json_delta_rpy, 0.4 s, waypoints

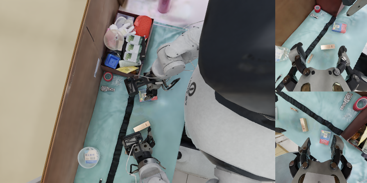R 248 -40 122, 28 42 -86, 53 -82 -23, 72. L 238 139 119, 46 -66 -59, -81 -58 1, 107. Camera 233 123 1148, 4 -15 -99, -97 -24 0

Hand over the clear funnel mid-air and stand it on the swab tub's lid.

{"right": {"position": {"x": 35.8, "y": -24.7, "z": 71.5}, "rotation": {"roll": 8.4, "pitch": -2.8, "yaw": 9.1}, "grip": 0.46}, "left": {"position": {"x": 39.6, "y": 43.0, "z": 54.8}, "rotation": {"roll": 3.5, "pitch": 1.3, "yaw": -5.5}, "grip": 0.90}}
